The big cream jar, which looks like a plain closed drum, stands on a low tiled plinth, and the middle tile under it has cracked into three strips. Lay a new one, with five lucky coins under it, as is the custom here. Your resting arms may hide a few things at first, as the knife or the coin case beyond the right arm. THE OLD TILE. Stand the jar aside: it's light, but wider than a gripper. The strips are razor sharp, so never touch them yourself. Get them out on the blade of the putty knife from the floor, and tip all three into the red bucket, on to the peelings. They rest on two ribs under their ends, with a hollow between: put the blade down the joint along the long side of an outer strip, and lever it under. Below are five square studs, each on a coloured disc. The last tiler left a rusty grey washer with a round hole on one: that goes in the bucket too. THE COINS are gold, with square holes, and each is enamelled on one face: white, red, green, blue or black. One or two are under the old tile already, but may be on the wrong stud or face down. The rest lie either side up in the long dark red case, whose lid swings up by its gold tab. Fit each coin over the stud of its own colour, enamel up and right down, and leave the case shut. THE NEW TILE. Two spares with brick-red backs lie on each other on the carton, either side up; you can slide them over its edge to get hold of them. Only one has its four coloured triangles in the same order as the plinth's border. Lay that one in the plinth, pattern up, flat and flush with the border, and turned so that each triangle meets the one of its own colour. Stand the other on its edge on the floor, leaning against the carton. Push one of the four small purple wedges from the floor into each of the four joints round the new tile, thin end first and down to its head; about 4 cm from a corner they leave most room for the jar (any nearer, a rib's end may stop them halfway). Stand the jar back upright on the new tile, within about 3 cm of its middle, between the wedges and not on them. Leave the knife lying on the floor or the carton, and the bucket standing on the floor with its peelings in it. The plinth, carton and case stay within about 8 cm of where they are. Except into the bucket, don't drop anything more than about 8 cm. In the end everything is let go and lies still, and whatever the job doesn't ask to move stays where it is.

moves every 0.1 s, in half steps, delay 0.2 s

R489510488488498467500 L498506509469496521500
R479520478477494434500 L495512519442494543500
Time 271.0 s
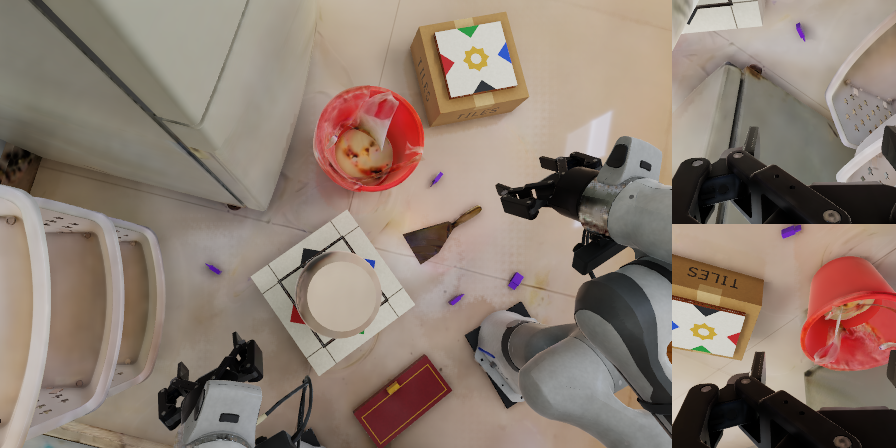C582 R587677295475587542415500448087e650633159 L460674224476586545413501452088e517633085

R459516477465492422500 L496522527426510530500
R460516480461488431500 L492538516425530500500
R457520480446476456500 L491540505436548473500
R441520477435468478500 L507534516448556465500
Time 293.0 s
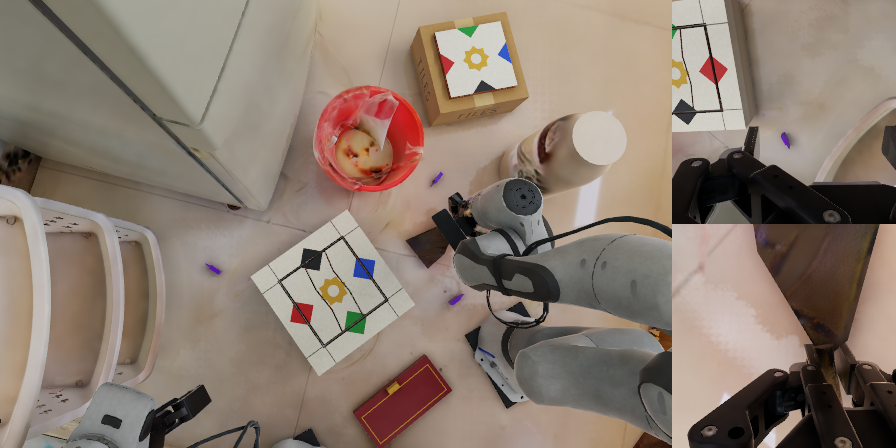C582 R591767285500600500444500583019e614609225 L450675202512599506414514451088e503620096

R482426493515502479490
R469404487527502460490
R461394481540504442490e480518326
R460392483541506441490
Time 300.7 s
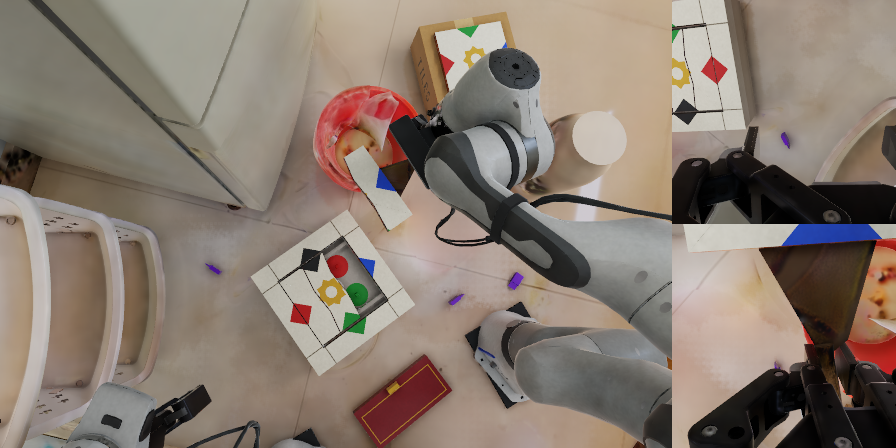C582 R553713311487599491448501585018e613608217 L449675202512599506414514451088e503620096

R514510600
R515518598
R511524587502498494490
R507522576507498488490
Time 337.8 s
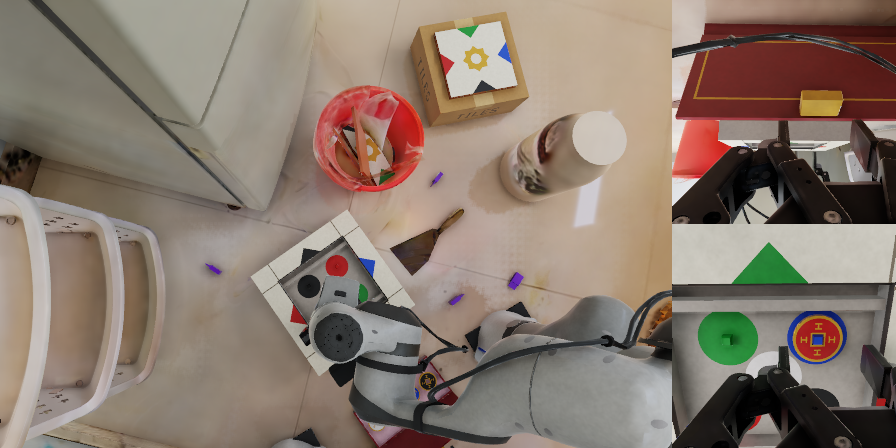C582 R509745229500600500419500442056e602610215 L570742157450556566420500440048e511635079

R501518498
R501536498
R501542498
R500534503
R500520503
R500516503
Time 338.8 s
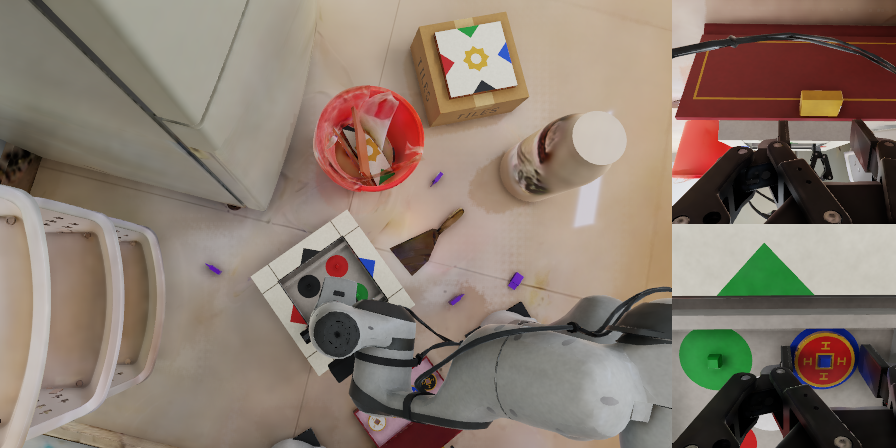C582 R510754228500600499419500442044e596611217 L570742157450556566420500440048e511635079

R500500500500500500460
R500500500500500500460
R500496500
R500490500
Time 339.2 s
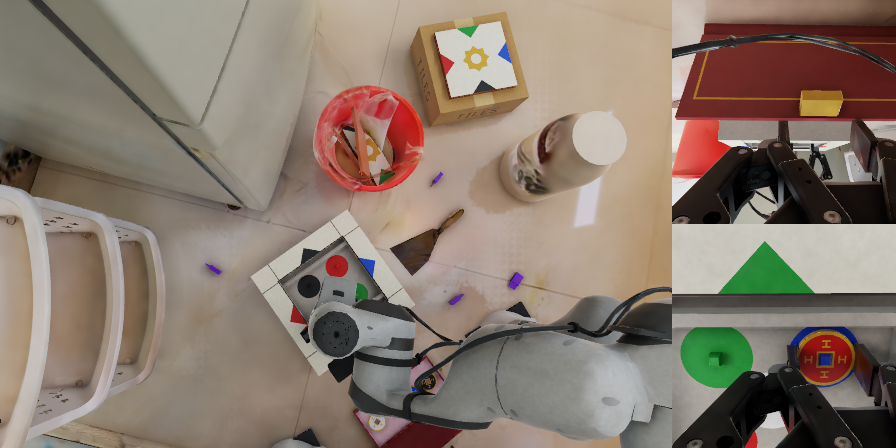C582 R510754228500600499419500442044e597611217 L570742157450556566420500440048e511635079

R500482500
R501474498
R501482498
R503494500
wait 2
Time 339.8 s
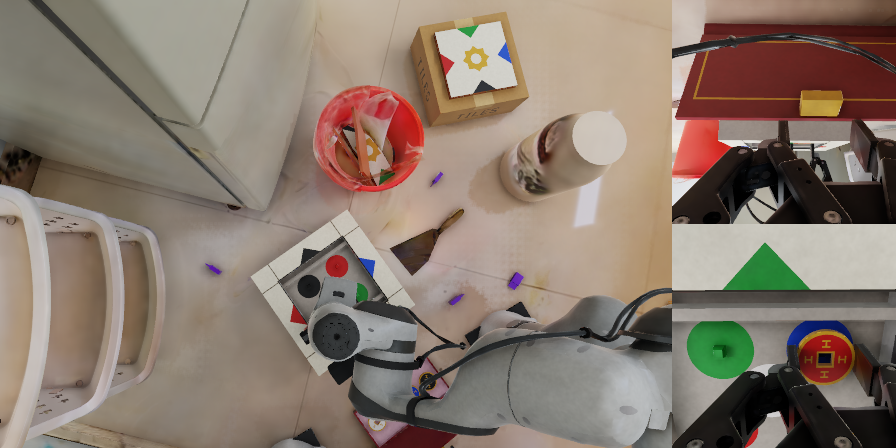C582 R509750228500600500419500442044e599610216 L570742157450556566420500440048e511635080

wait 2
R503486515 L495480509477500481500
R503486515 L492478509471500479500
R507478526 L478468511461500475500
R505488512 L491476508474502478500
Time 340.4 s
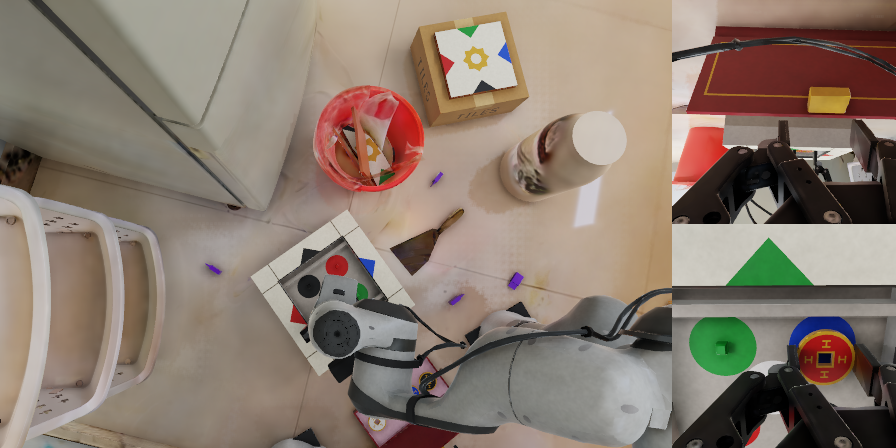C582 R510750230500600499419500442044e599610216 L571740158454565561420501440048e507631083

R508492538 L490470510465508476500
R507500526 L487484510468508482500
R509500546 L488474521453512472500
R508500553 L493490528452540486500
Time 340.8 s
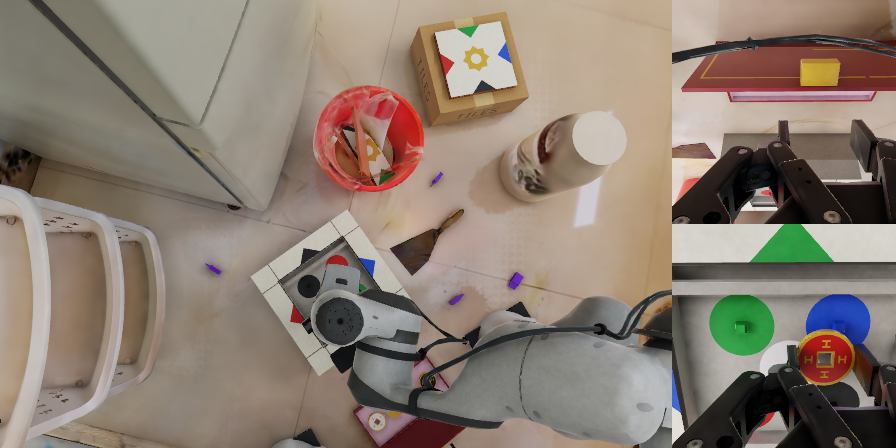C582 R511747235500600499419500442044e601610216 L568735160467584544419499442048e493619095

R511500574 L490504541453568495500e459478549
R513502573 L490524541465576502505
R512500564 L496524536470576501505
R507510545 L495520535473576501506
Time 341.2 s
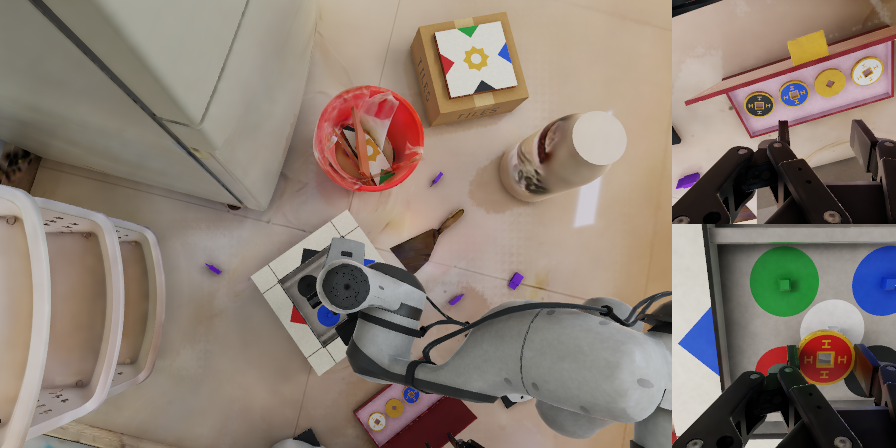C582 R513748248500600499419499442044e601610219 L566735167483596523404489475049e484614104

R506524528 L490520534476576498500
R499520507 L489518530477576497500
R499506504 L487516528478578495500
R500494503 L487524525482574493500
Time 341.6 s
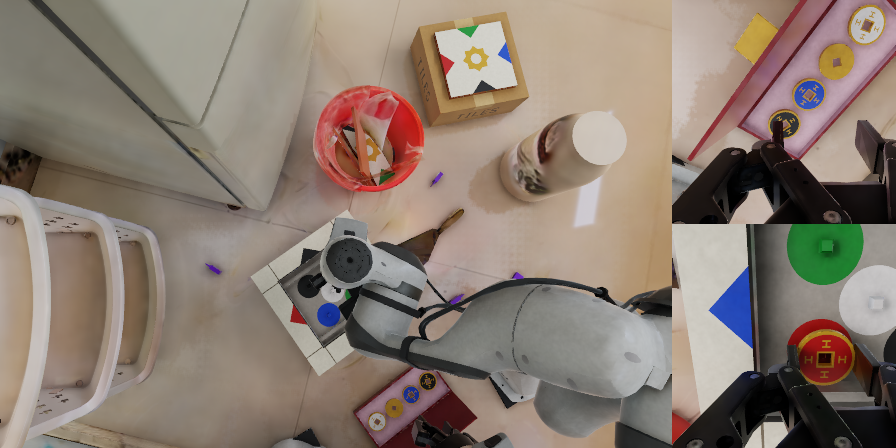C582 R514750256500600499419500442044e599611222 L564740175492599511407488535056e485610116

R503496500 L484534523484572492500
L490556512489544494500
L499568507494514495500
L508576499
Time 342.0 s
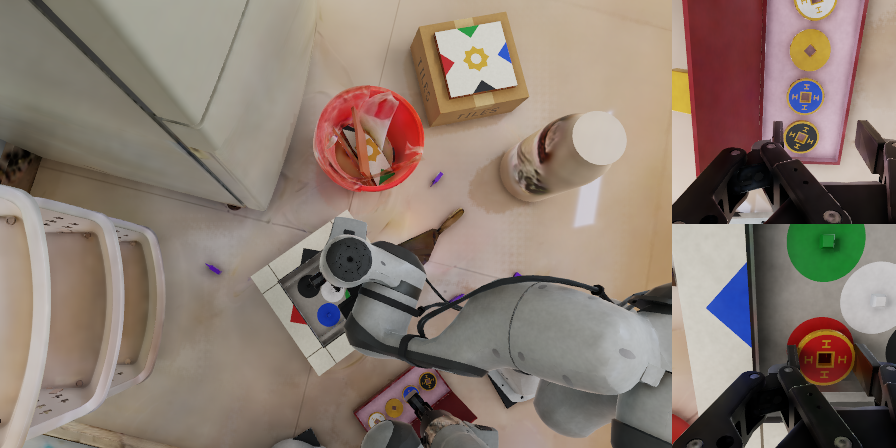C582 R514751256500600499419500442044e599611223 L560747180498600501437498578056e487608127

L504572501
L503538503
L505508504
L505488504
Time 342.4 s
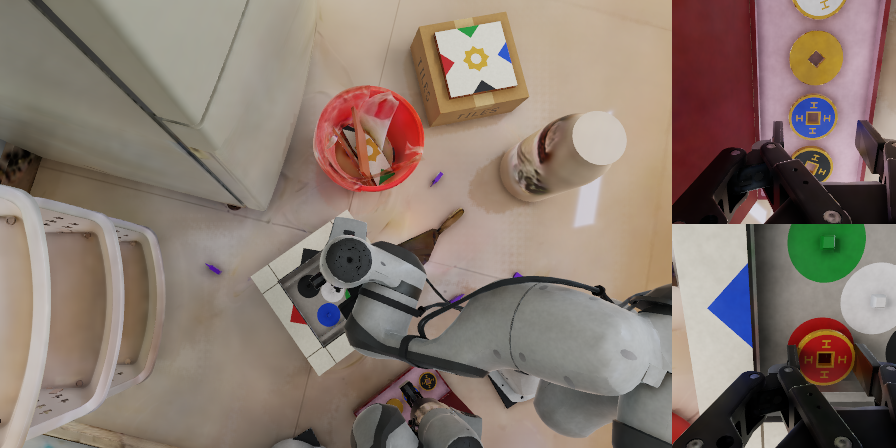C582 R514750256500600499419500442044e599611222 L560763180500600499441501580056e499608139

L502492501
hold
L502496501
hold
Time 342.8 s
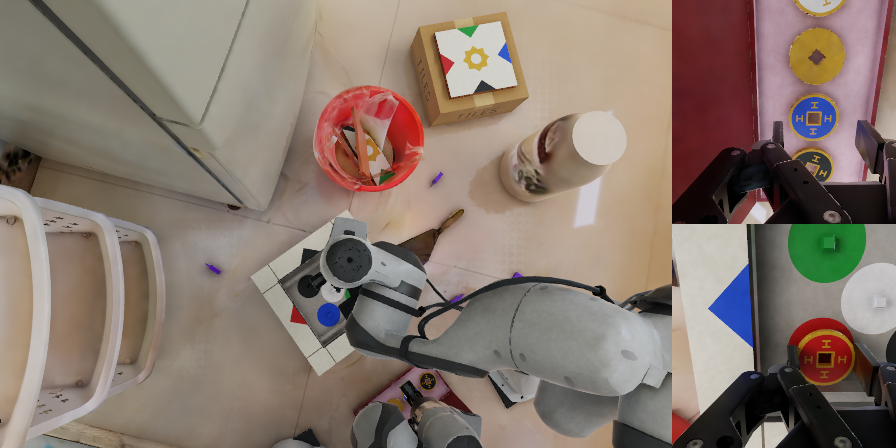C582 R514750256500600499419500442044e599611222 L561763180500600499441501580056e500608141

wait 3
R500504500
R500506503
R499510502
R496512502
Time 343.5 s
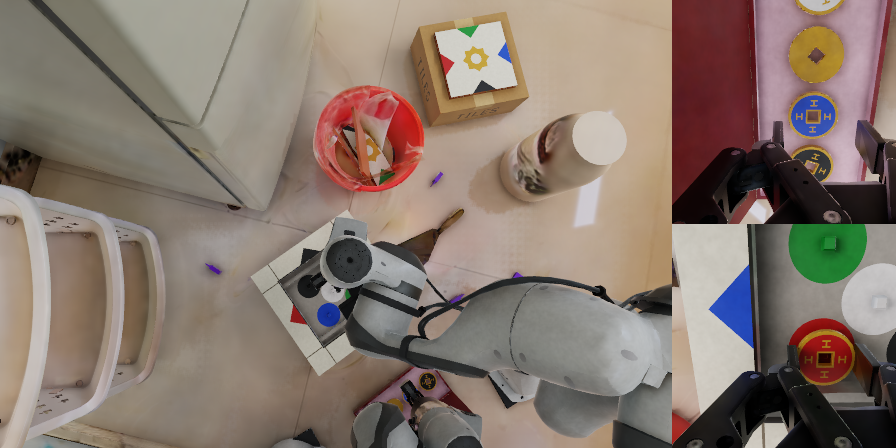C582 R515751256501600499419500442044e599611222 L561762180500600499441500580056e500608140

R497514500
R497514500
R497510500
R499506502
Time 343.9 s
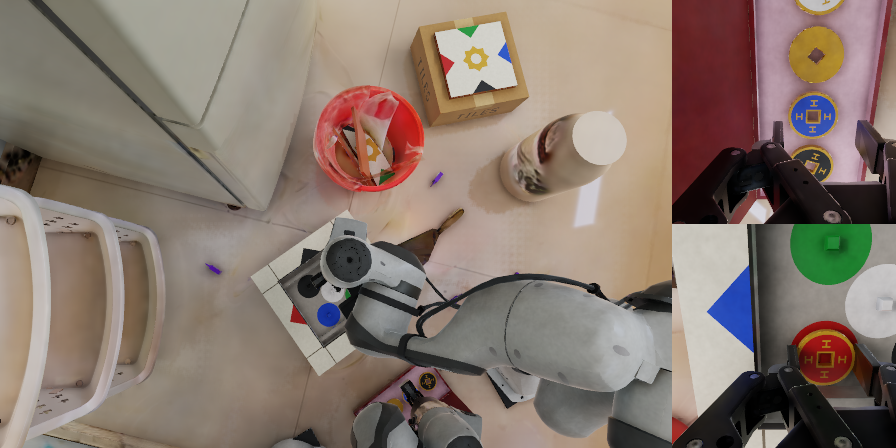C582 R514753256501600499419500442044e598612223 L561762180500600499441501580056e500608140

hold
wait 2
L500518500
L500534500
L500542500
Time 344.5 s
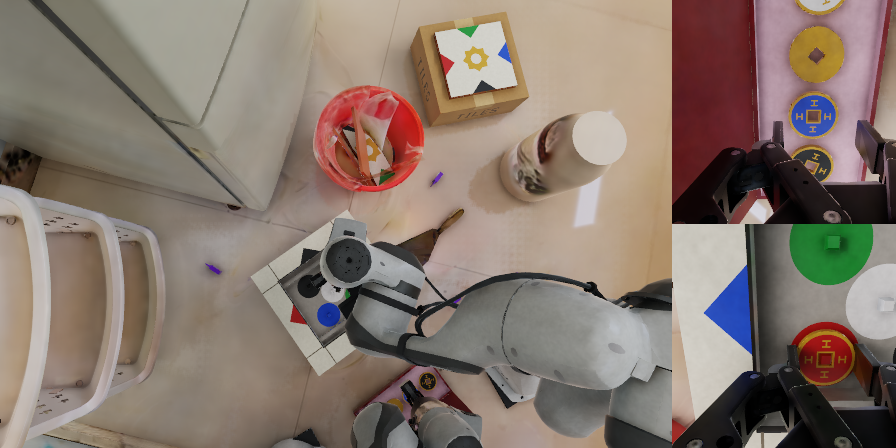C582 R514753256500600499419500442044e597612224 L561763180500600499441501580056e501608141

L500536503
L502522504
L502518501
L502510501503500500485
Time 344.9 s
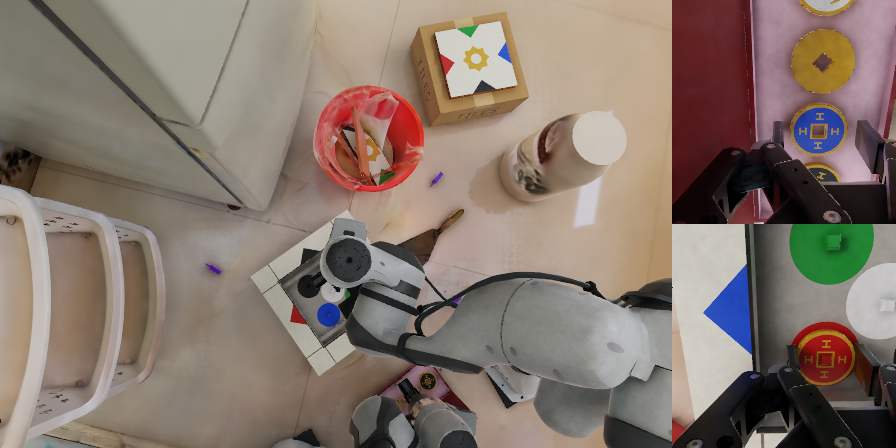C582 R514753256500600499419500442044e597612224 L560769180500600499441501581056e507610147

L500504503503500500484
L500502503500500500460
L499502502500500500460
L499502502500500500460
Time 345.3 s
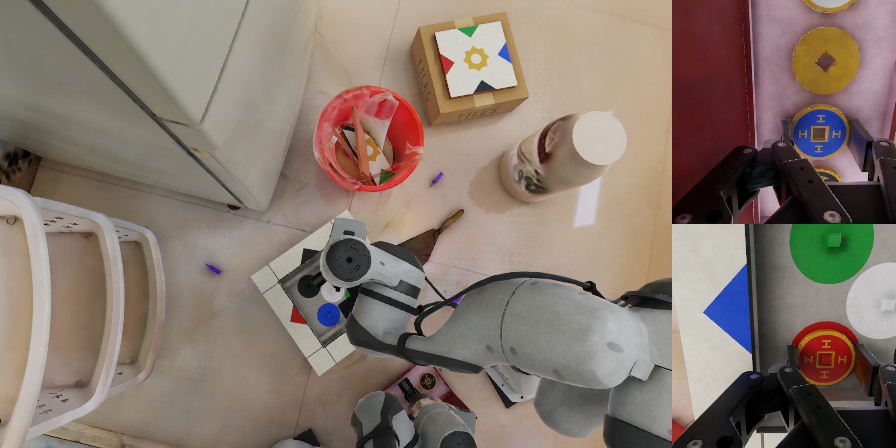C582 R514753257500600499419500442044e597612224 L561771180500600500441500581044e508610150

L500502500500500500460
L500496500
L500492500
L500482500
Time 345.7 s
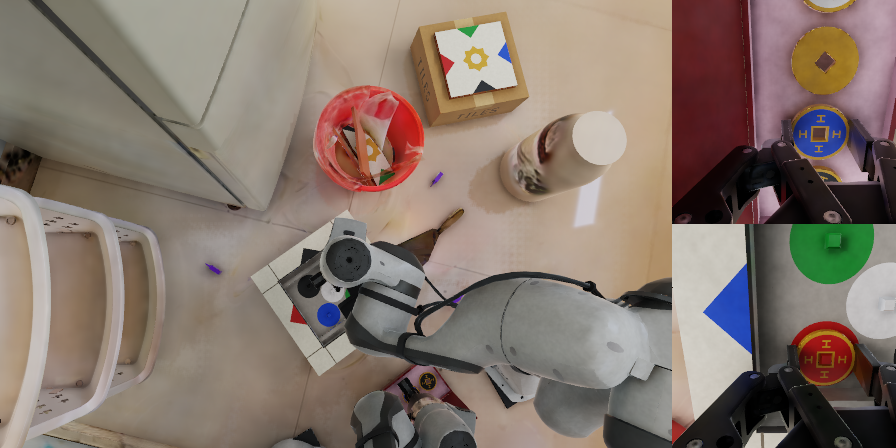C582 R514753257500600499419500442044e597612224 L561771180500600500441500581044e508610149

L498476499
L498484499
L498496499
hold
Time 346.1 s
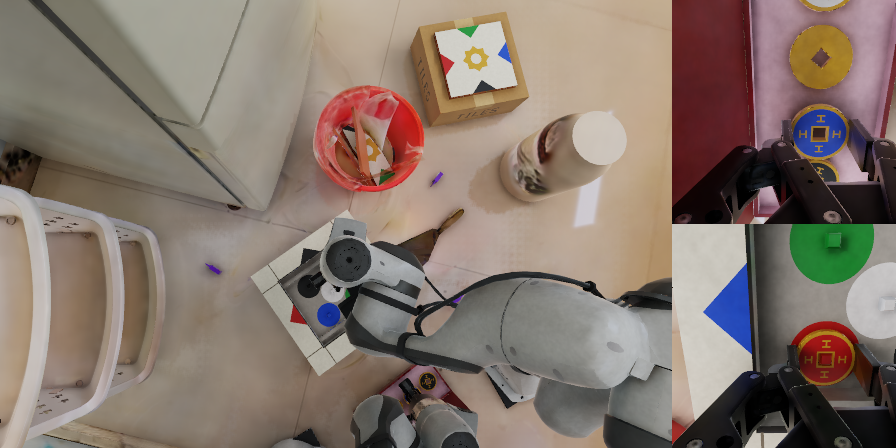C582 R514753257500600499419500442044e597612224 L561768180500600500441500581044e506609146

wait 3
R500502500
R500504500
R500504500502502501514 L500482500
R500502500502500501507 L500466500
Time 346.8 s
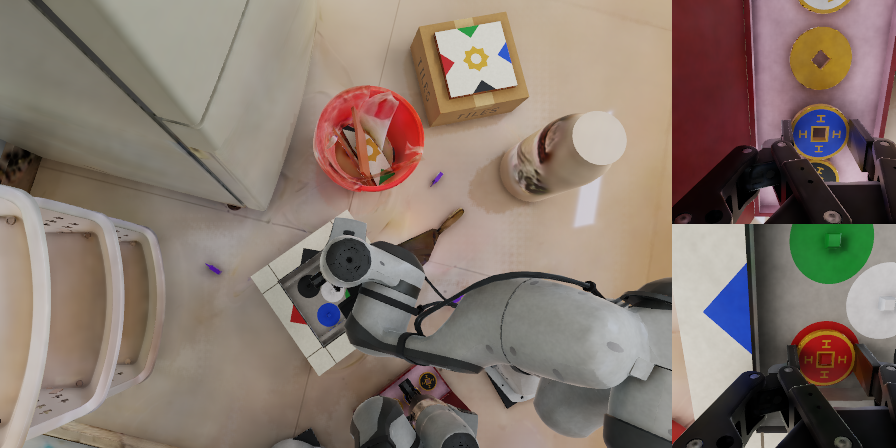C582 R514753257500600499419500442044e597612224 L561768180500600500441500581044e505609145

R500496500502500501507 L493428502498492506490
R500492500 L486408504495484512490
R501458498 L472390518492468519490
R504426495 L460390529490456525490
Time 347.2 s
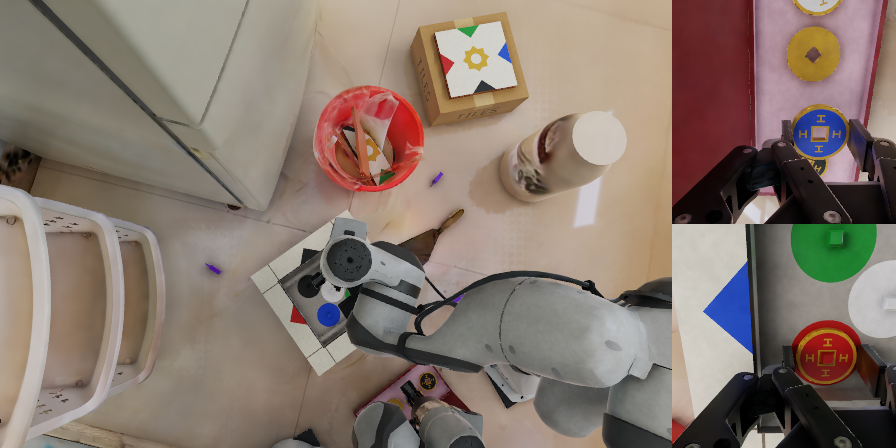C582 R514753257500600500419500442050e599611222 L560755181497600499436499577044e496608136

R540408492491490498500 L436406540497450523490
R576418490483480496500 L419422542506444518490
R606434497475476495500 L396448541515442510490
R615440496475472495500 L392460543519442505490
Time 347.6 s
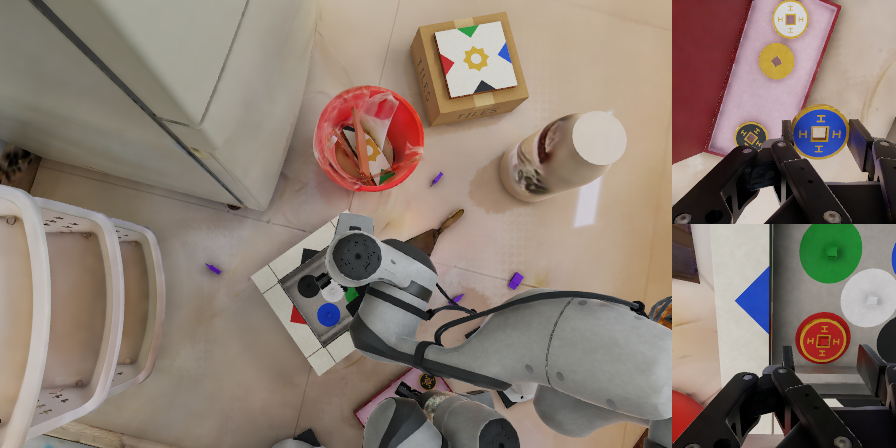C582 R519739257501600497422499438050e608609217 L550737188485598492415491552044e486609123

R618442483475464495500 L391476550520440501490
R616442476477458497500 L393484554521440497490
R603446447484442500500 L399496569519440492490
R594452427492428504500 L406504576517438488490
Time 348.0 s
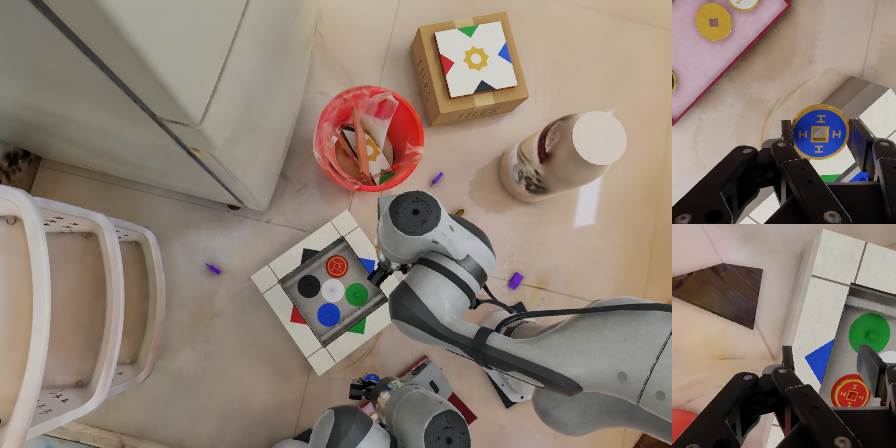C582 R544726255508598480439489421050e627608207 L528729198485599498401485506044e480613109

R568468398504420508500 L434520593510440488490e554474557
R549476390508418512500 L458530605503444487490e555460610
R527492379511418512500 L488550596497456487490
R515500375512420510500 L499558582496468489490
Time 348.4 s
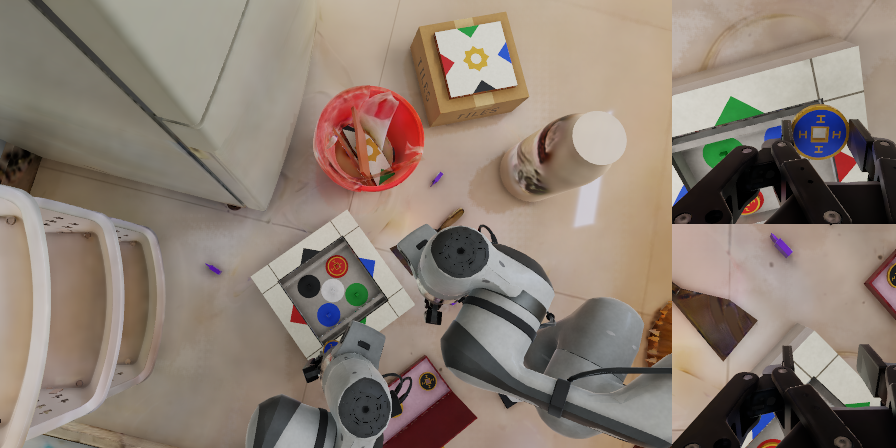C582 R561717239516597484492485401050e650614197 L510731216494600503409496459044e485612110

R493512373514426509505 L504566539497482495490
R483520370515432507505 L500568513
R468530372513440506500e488484534 L501554498
R461536377513446506500e456466518 L500538500
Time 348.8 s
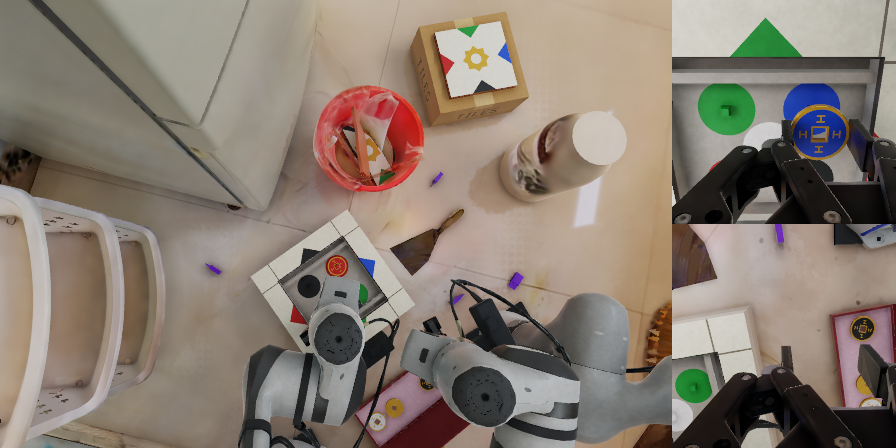C582 R562717213513599504550496414054e669624199 L509744229500600499419500442044e491607137

R452546385508456506500 L499514502
R450550384502464507500
R447564394491480505500
R444572402483494504500
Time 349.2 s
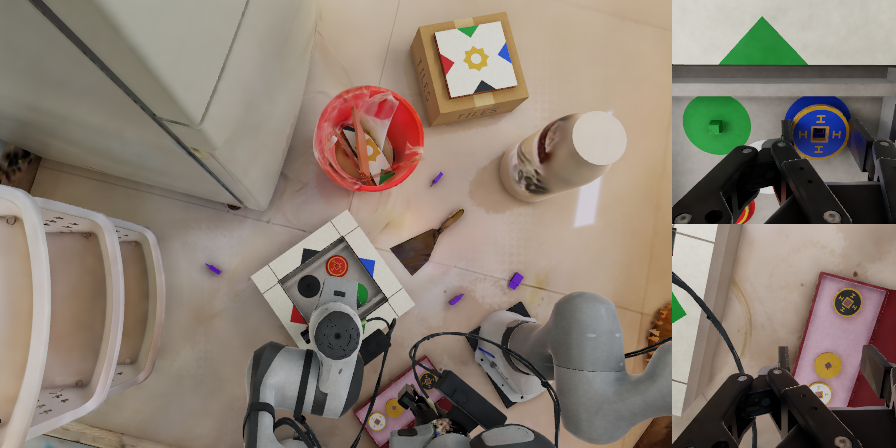C582 R554725188505599516580506440056e660618204 L510751229500600500419500442044e492608144

R444582420479502503500
R449586427481506505500
R470586455487504503500
R485586477494502501500
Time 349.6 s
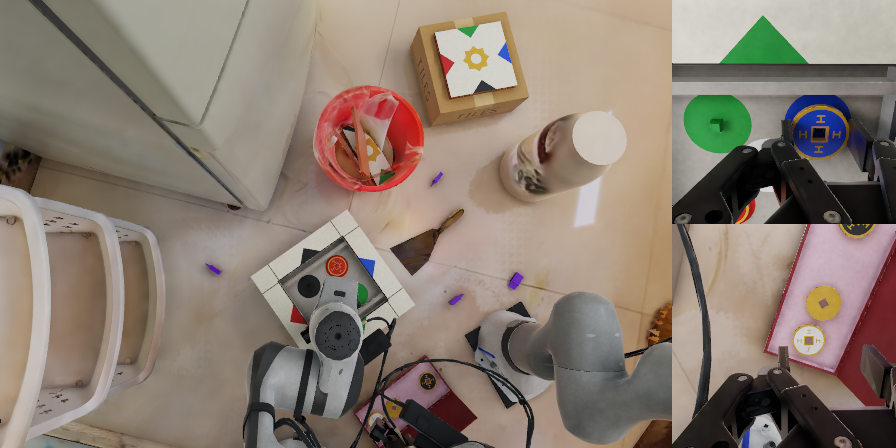C582 R543740169501600504582502443056e635609202 L510751229500600500419500442044e492607144

R495580496
R498580496
R501546498
R498512499
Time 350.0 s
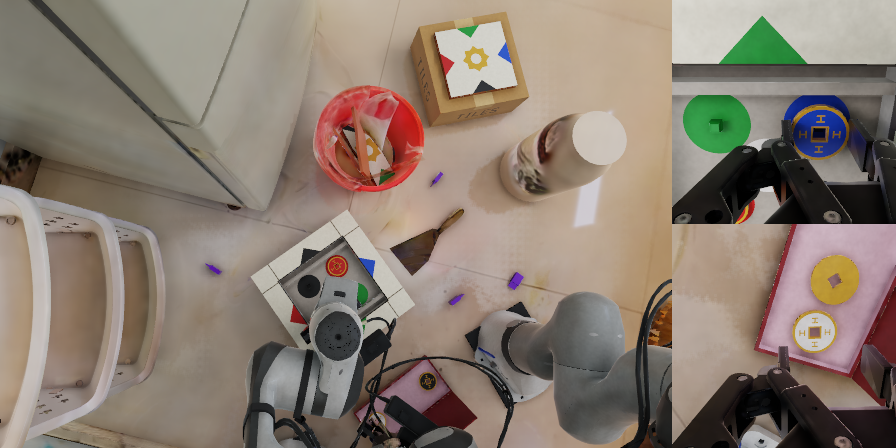C582 R540758164501600500581499442056e612609201 L509751229500600500419499442044e492607143

R498490499
R504496498
R504502498
hold
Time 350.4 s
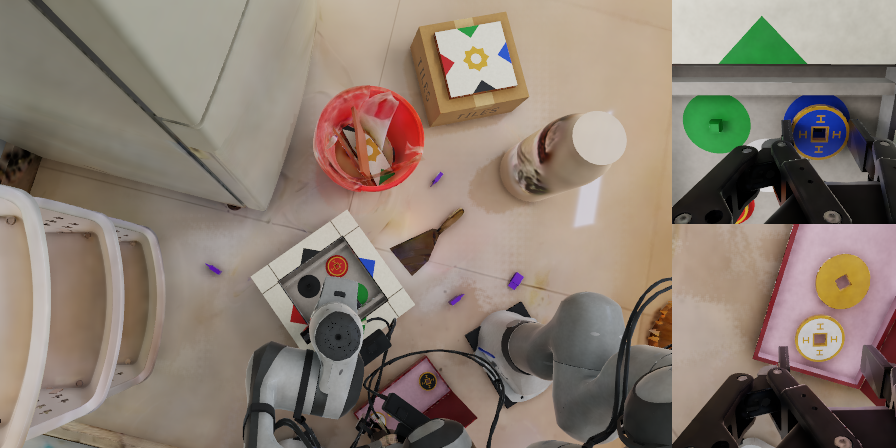C582 R540762164500600500581500442056e605609201 L509751229500600500419499442044e492607143

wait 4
L500502500
L501504498501498498490
L501508498
L500512500
L502514501
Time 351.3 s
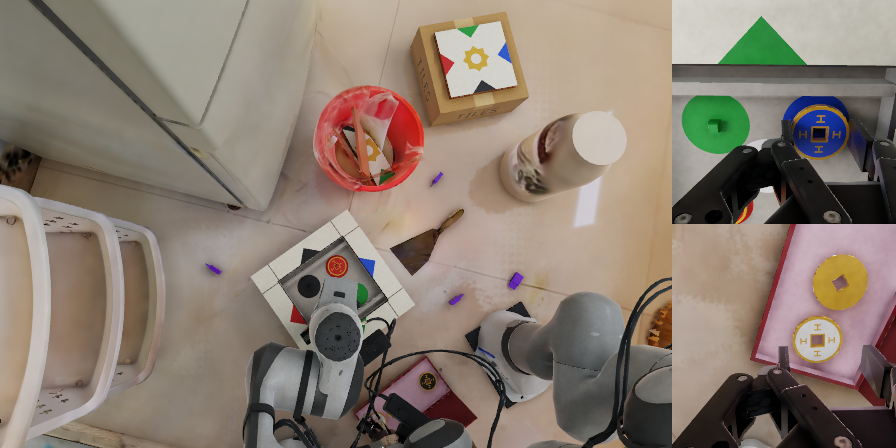C582 R540762164500600500581500442056e605609201 L509751229500600500419500441044e492607144

L502514504
L502510501
L500504500
hold
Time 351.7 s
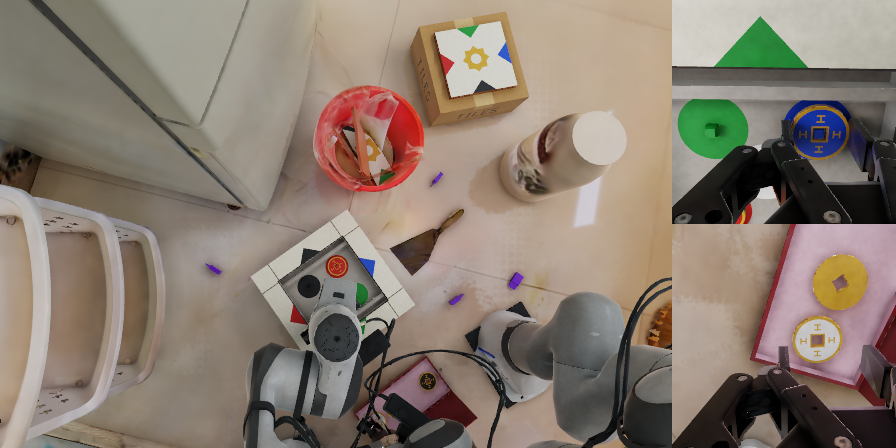C582 R540762164500600500581500442056e605610201 L509753229500600500419500441044e492608145

hold
R499516502
R499534502
R499540502
R496532502
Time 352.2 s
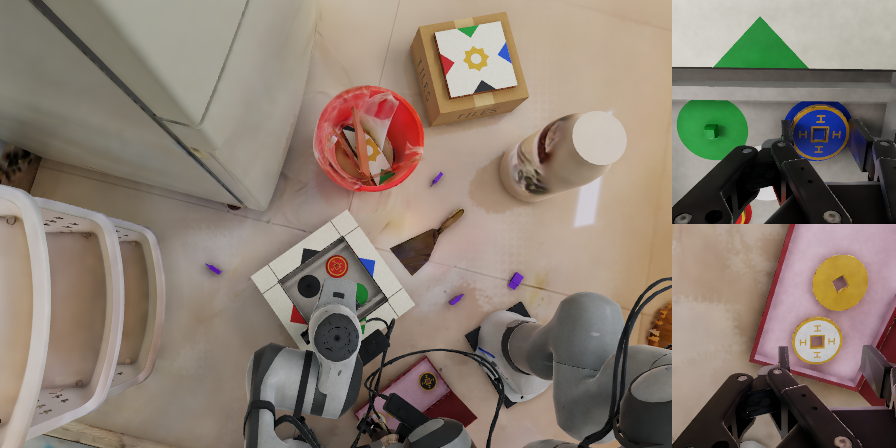C582 R540764164500600500581500442056e603610202 L509753229500600500419500441044e492608146

R496518502
R497514500
R497508500500500500484
R497502500500500500484
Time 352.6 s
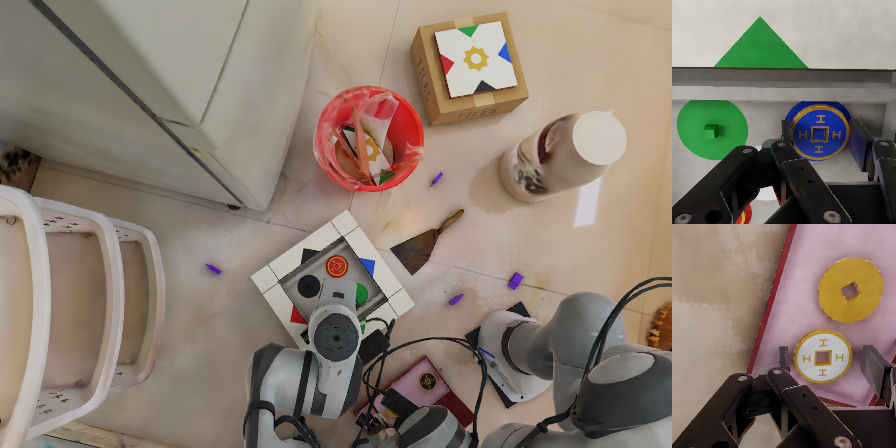C582 R540770164501600500581500442056e594612204 L509753229500600500419500441044e492608146

R498498499500500500460
R498498499500500500460
R500498500500498500460
R500498500502498501460
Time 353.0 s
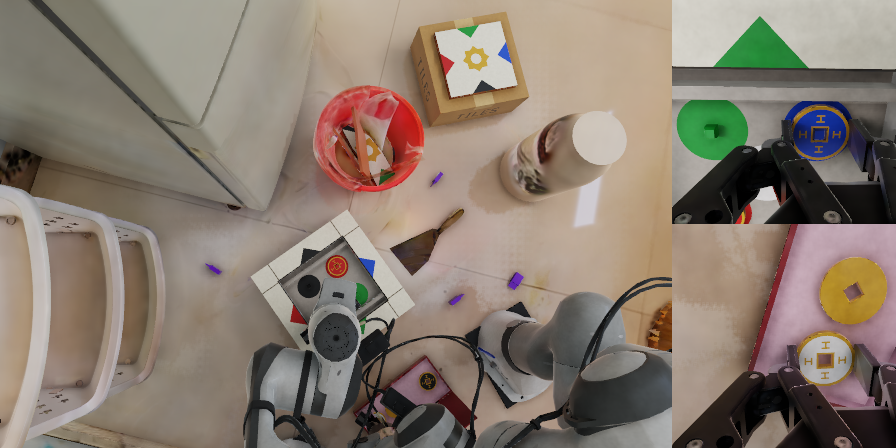C582 R540771164501600500581499441044e592613204 L509753229500600500419500441044e492608146

R499492502
R499488502
R502482501
R502480501
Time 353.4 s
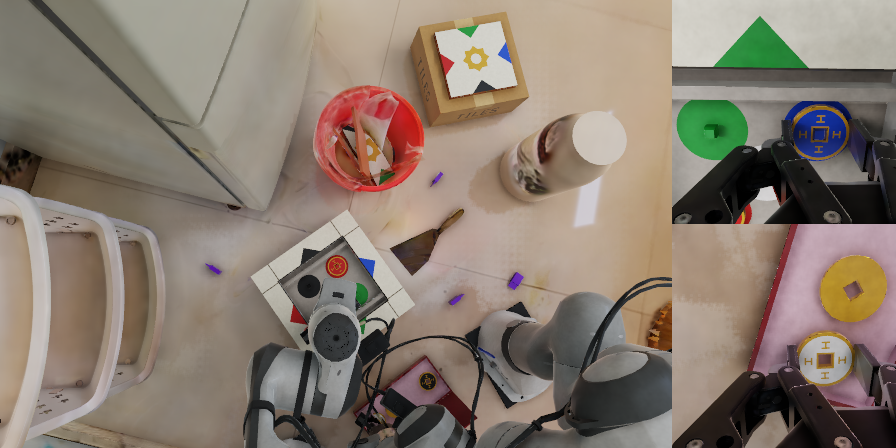C582 R540770164500600500581500442044e594612204 L509753229500600500419500441044e492608146

R500486503
R500494503
hold
hold
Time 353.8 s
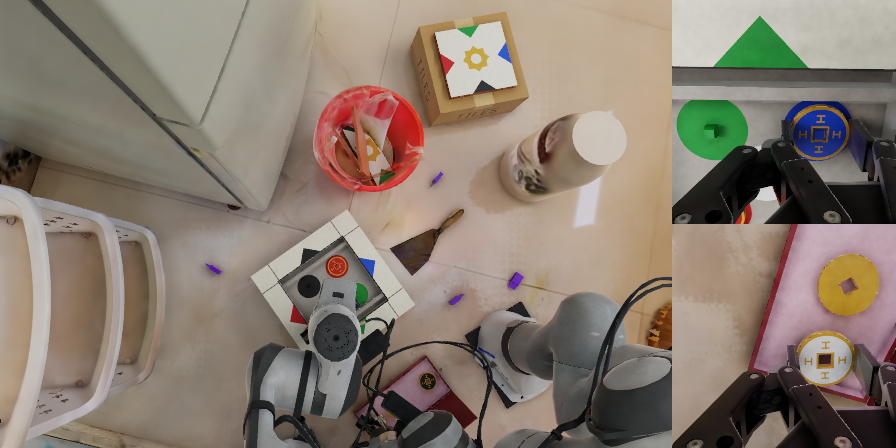C582 R540767164500600500581500442044e598611203 L509753229500600500419500441044e492608146

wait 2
R502484501
R502466501
R511432515504512501490
R524414528508524499490
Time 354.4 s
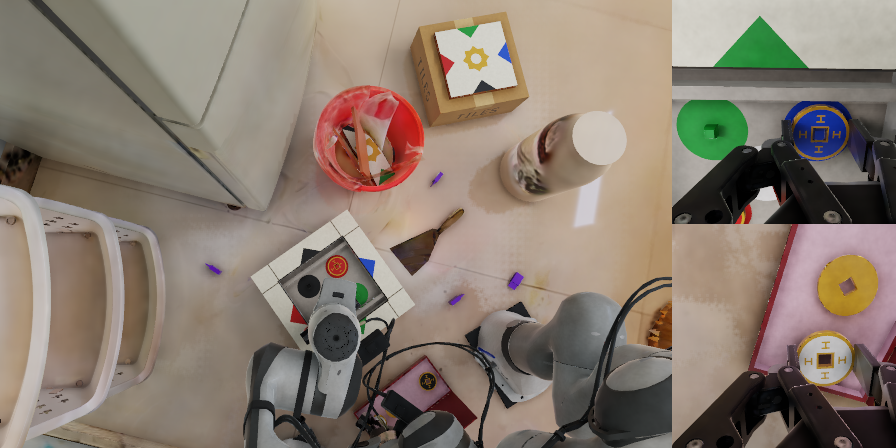C582 R539764164500600500581500442044e605610202 L509753229500600500419500441044e492608146

R543406548517540498490
R550410562521552497490
R552412572523556498490 L500502500
R552410569520556498490 L500504500
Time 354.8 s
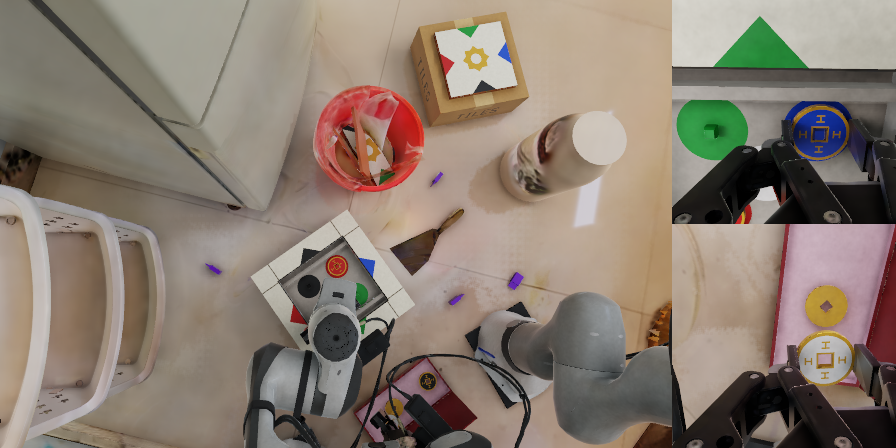C582 R547746174503599511561507421044e634610198 L509754229500600500419500441044e492608146

R547412575517548498490 L500504500500500500514
R542416581514540499490 L500502500500500500507
R533424592510530498490 L500498500500500500507
R529428597507522498490 L502492501
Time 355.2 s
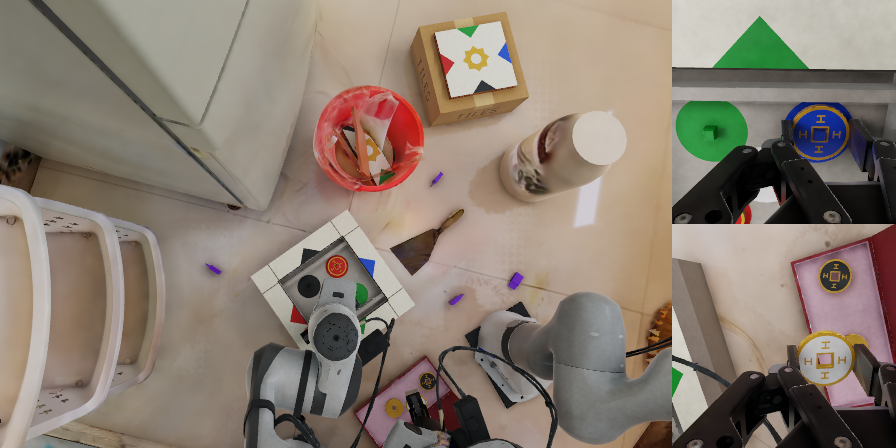C582 R557727190510597521528518406044e659618196 L509754229500600500419500441051e492608146

R521434603500510500490 L502456501
R518438608 L503424497500504500500
R512444611494500501490 L528434469498536490500
R509446611493500499490 L553470442492564481500
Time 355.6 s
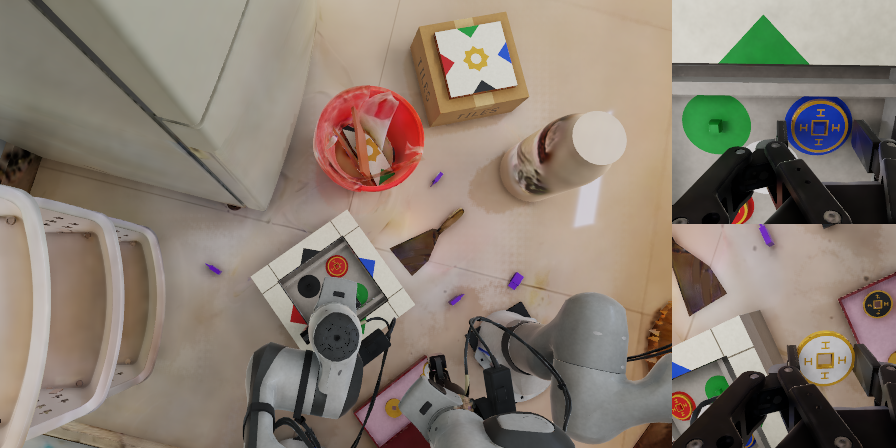C582 R561715208512597522519519404044e670626194 L510749229500600500419500442051e492608143

R497452614490500500490e475486480 L568504427492576478500
R487458614489502501490e455468489 L570506428495580481500
R465474611483506502490 L581502417499582486500
R450486611480510502490 L588500412503582490500
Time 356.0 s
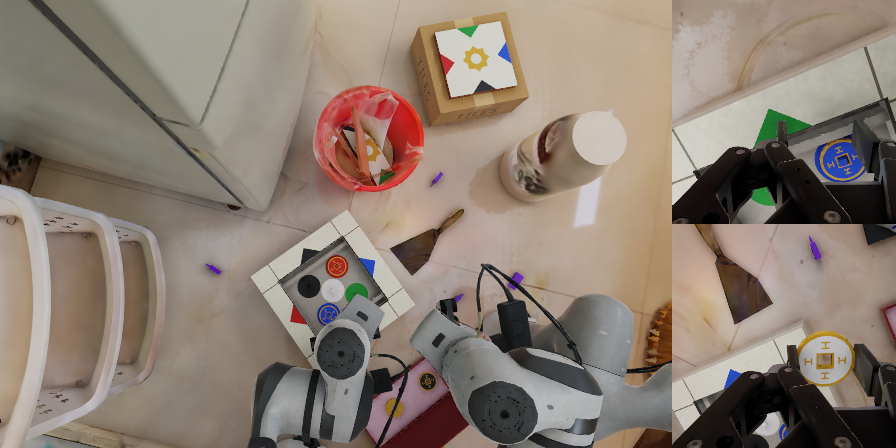C582 R562704231512598516518513403044e669626191 L521743217510599493401509487051e488607130

R425510594480524502490 L590492406508580496505
R412526575483536504490 L589490405510580500505
R403552529491552505490 L582486404512582507500
R405564499499564504490 L576482407512582510500
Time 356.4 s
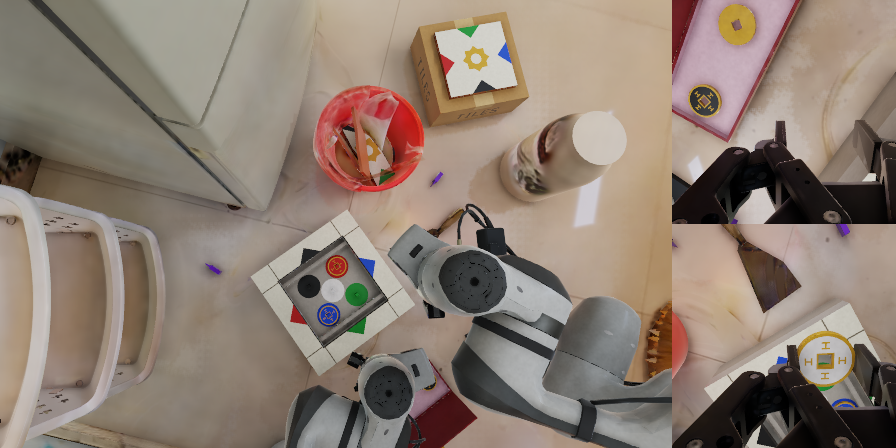C582 R547705254510600498500498400044e646613198 L542743195509599490419513557056e482609123

R409574469506568505490 L572480404515576507500e476512462
R411576463506570505490 L571480401517572501500e470512465
R417578463507570504490 L538490441510538500500
R415578461507570504490 L507498485
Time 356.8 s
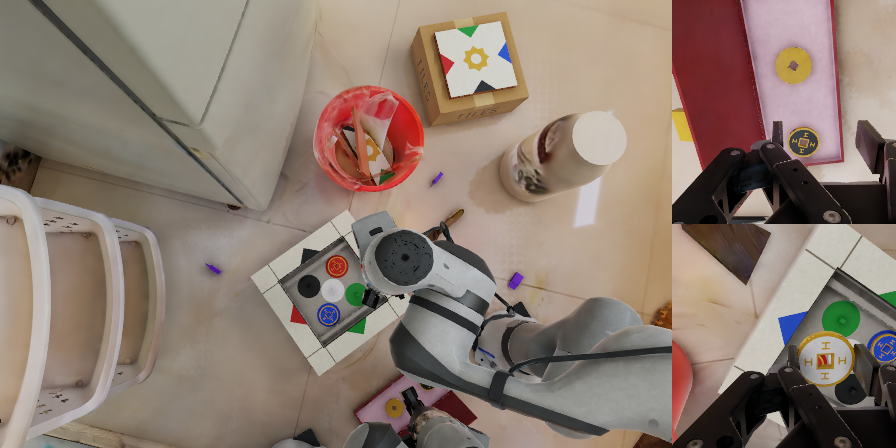C582 R530718251505600495456498410044e628608206 L557739177500600497460503591056e478610118

R427578466507558504490 L491502514
R444578477506544502490
R472576493504524501490
R487574500503508500490
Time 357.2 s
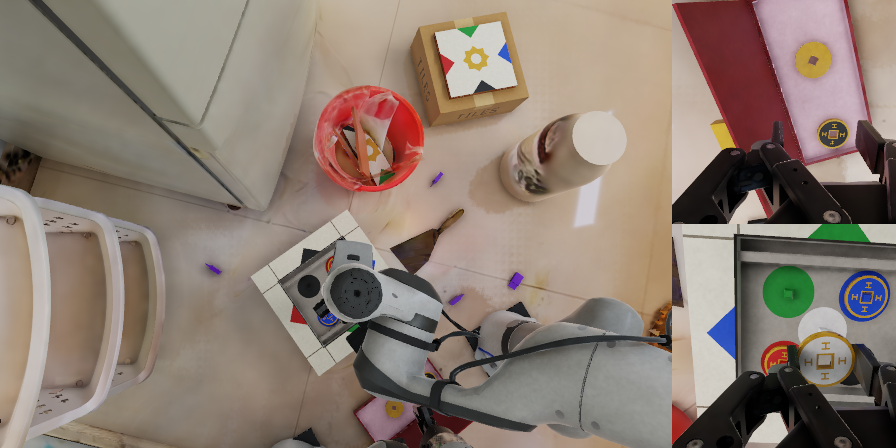C582 R515735243501600498420499440044e611608212 L560739173500600499469501595056e475611116

R499554504
R499538504
R499514502
R500504503
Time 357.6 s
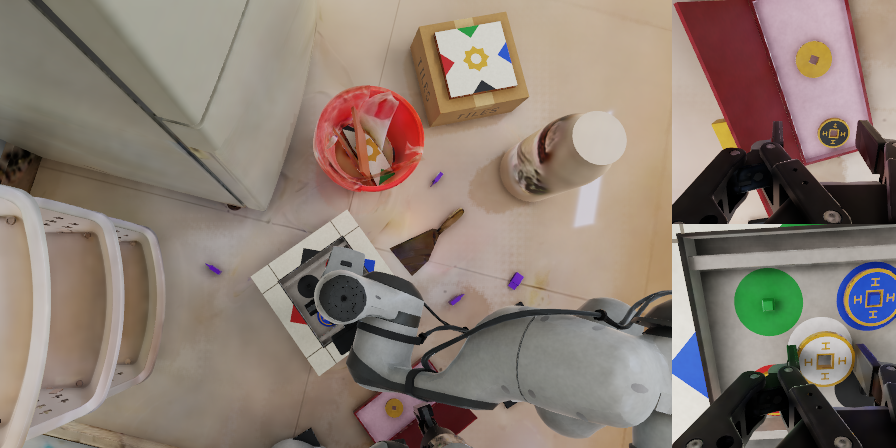C582 R512749242501600499416500446044e601610218 L560739173500600499469501595056e475611116

hold
hold
R499502502502494501490
R500504503502488501490
R502508501502492501490
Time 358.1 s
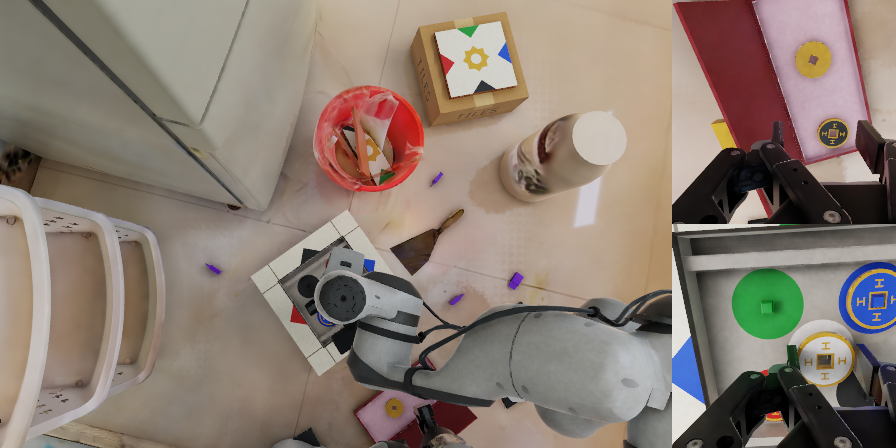C582 R512751242500600500417500445044e599611219 L560738173500600499469500595056e475611116

R500512500
R499512502
R499512502
R499506502
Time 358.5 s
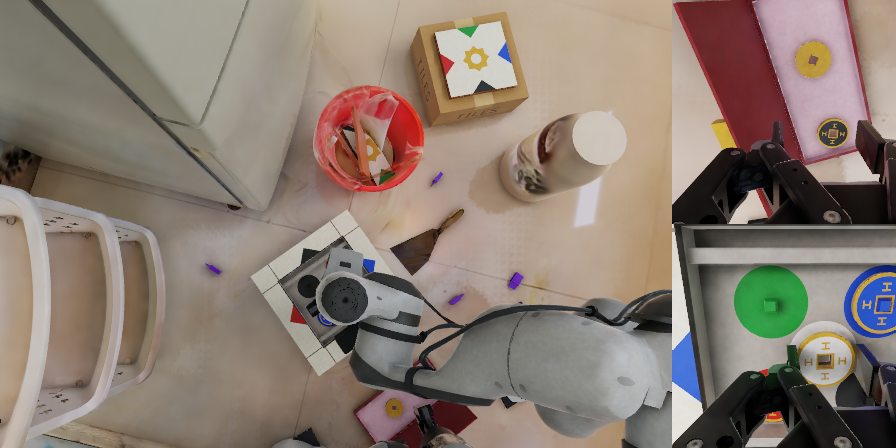C582 R512752242500600500419500442044e599611219 L560738173500600499469500595056e475611116

R499504502
hold
hold
R499504502
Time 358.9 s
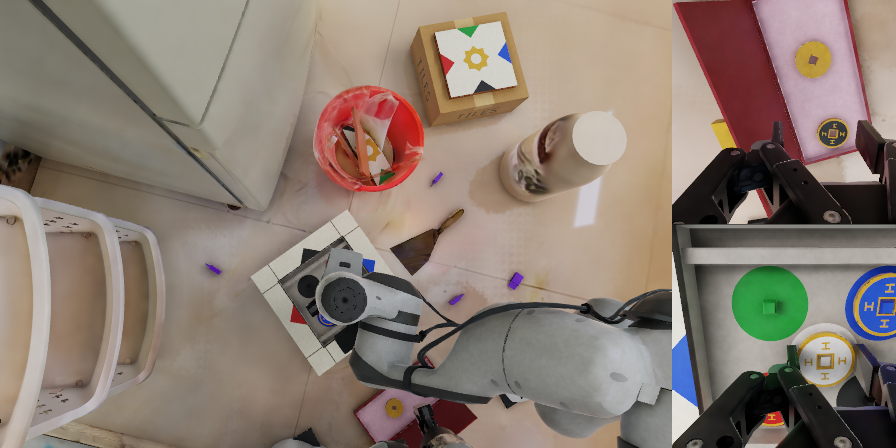C582 R512753242500600500419500442044e598611220 L560738173500600499469500595056e475611116

R499506502
R500504500500500500514
R500500500500500500507
R500494500500500500507
R500492500
R503462500
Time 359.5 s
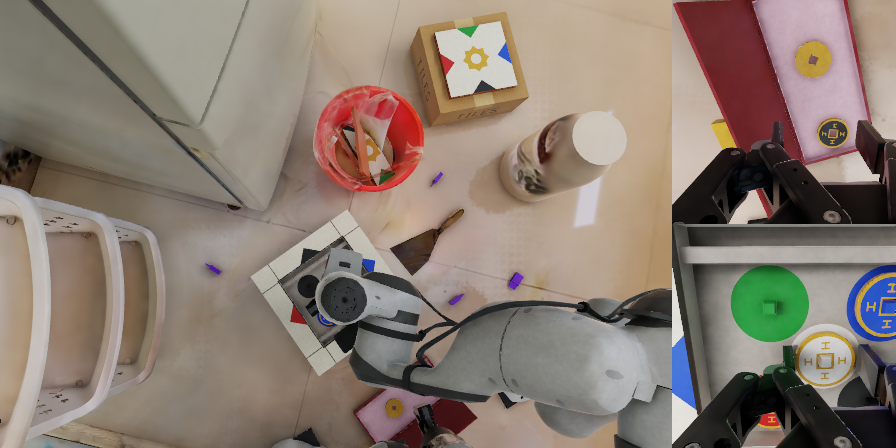C582 R512754242500600500419500442050e598611220 L560738173500600499469500595056e475611116

R503434500
R528420507498494499500 L510508513
R551430514498486499500 L522516526
R581452528498480499500 L537530546
